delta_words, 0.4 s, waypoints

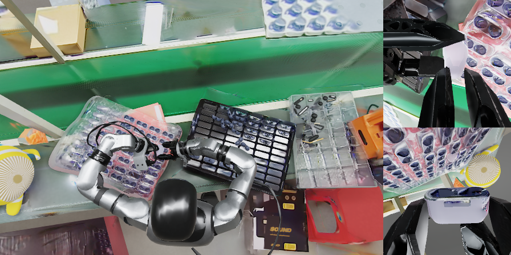R -125 980 207, -88 47 0, -23 -43 -87, 54. L -145 954 211, 44 89 6, -90 45 -2, 13. Camera 1139, 0 95 30, 100 0 0

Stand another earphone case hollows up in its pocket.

R down 2 near 1 tipnear 1 close 11 L left 11 up 18 tipaway 1 open 27
